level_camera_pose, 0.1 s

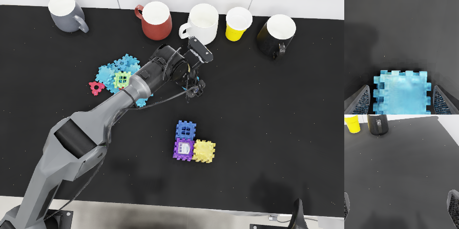R 302 597 -24, 19 44 88, 97 2 -22, 100. L 52 778 337, 27 94 22, 62 1 -79, 66. Camera 798, 0 96 28, 100 0 0
R575649244519544588597502478100 L513694334527594522562501421066

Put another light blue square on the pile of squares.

R575649244520544588597501478100 L512690334528593521559500420067
